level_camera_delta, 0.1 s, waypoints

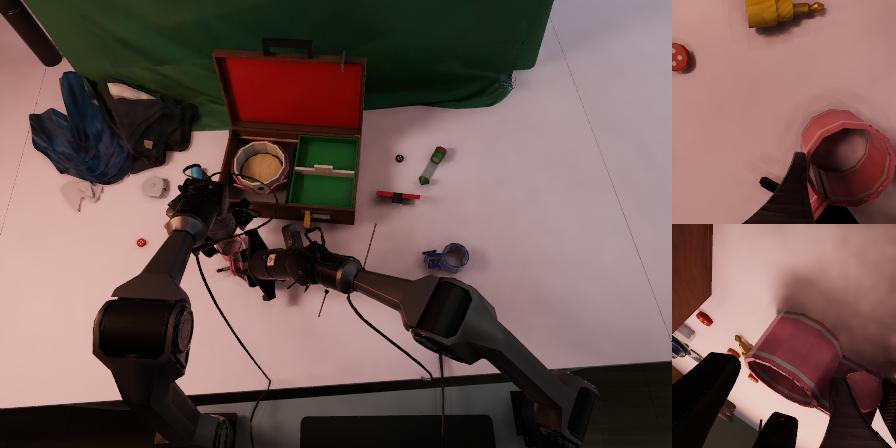R -216 876 309, -70 68 22, 24 51 -83, 22. L -245 842 360, -9 99 11, 69 -1 72, 65. Camera 903, -2 91 42, 100 2 0

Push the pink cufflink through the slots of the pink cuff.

R500500502500500500490 L460473475499502502501
